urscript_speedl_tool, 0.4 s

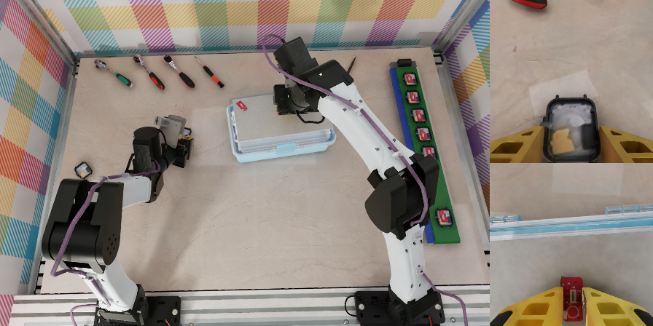R 93 764 449, -14 92 36, 99 11 10, 13. L -194 878 415, 28 57 77, 94 -1 -33, 37. Camera 902, -2 93 36, 100 2 0

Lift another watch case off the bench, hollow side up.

speedl(in_tool([-0.192, 0.027, -0.059, -0.06, -0.48, 1.12]), a=5) # right
rq_move(255) # right
speedl(in_tool([-0.072, 0.227, -0.124, -0.46, -0.10, 0.24]), a=5) # left
rq_move(255) # left
